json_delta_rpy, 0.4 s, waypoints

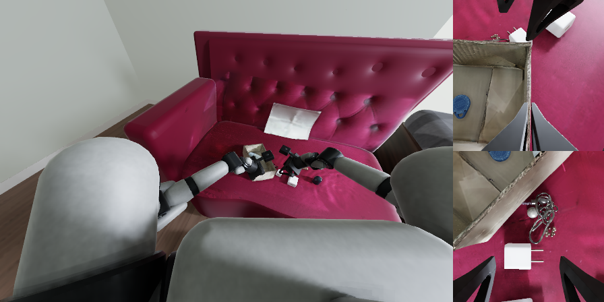R 502 -236 50, 31 40 -86, 80 -60 1, 61. L 455 -112 76, 17 -69 -71, -97 -23 0, 3. Base. Camera 65 62 634, 69 1 -72, 2 -100 0

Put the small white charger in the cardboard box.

{"right": {"position": {"x": 0.7, "y": 0.4, "z": -23.4}, "rotation": {"roll": 0.0, "pitch": -0.2, "yaw": -0.2}, "grip": 0.24}, "left": {"position": {"x": -1.1, "y": 1.8, "z": -2.2}, "rotation": {"roll": 0.3, "pitch": 0.3, "yaw": 0.2}, "grip": 0.00}}
